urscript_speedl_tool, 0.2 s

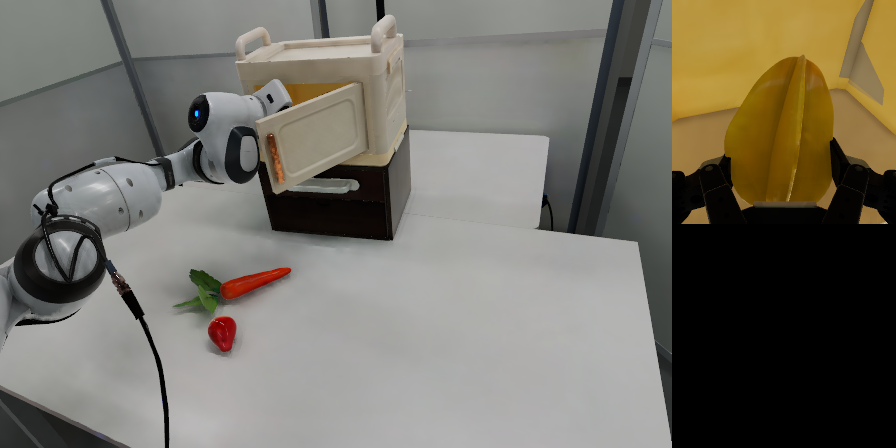R -96 379 1055, 58 38 72, 79 -2 -62, 75. Camera 667, -7 55 83, 99 13 0

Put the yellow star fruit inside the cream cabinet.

speedl(in_tool([0.005, -0.003, -0.004, -0.01, -0.01, -0.01]), a=5)
rq_move(152)
